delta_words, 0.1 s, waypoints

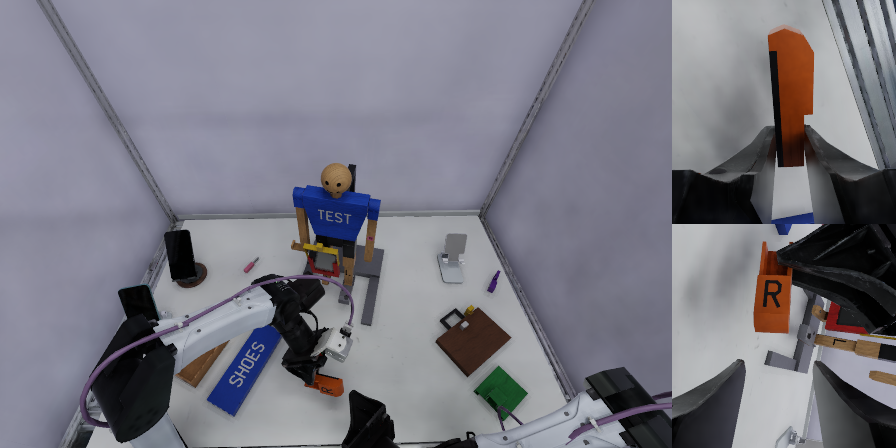R 35 699 165, -70 38 60, -14 -90 41, 51. L -52 734 238, 51 74 -44, -35 -28 -89, 19. Camera 836, 0 72 69, 100 0 0

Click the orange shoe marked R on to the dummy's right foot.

R right 1 down 1 away 1 tipaway 0 open 1 L right 5 up 8 near 8 tipnear 3 cw 1 tipright 2 close 19
